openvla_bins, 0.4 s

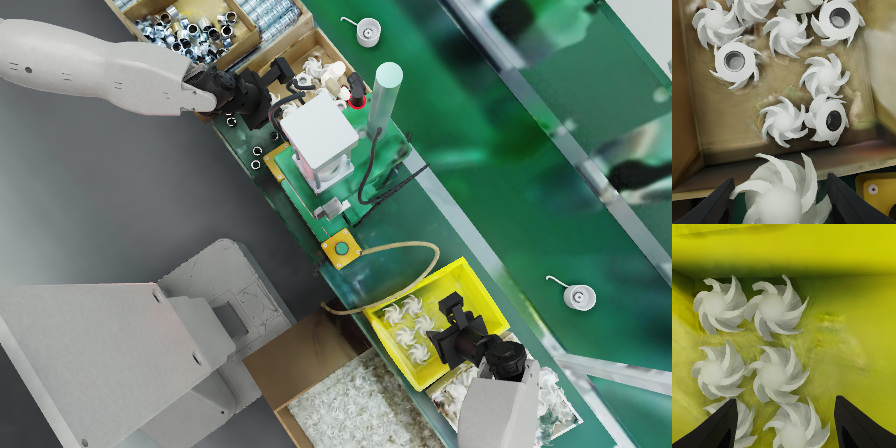R 220 219 1026, -37 -12 92, 84 -46 28, 54. L -136 -254 1031, 38 -13 92, 52 85 -10, 51. Camera 1117, -1 -11 -99

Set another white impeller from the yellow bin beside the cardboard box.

128 128 128 128 128 128 150 126 128 131 126 128 127 28
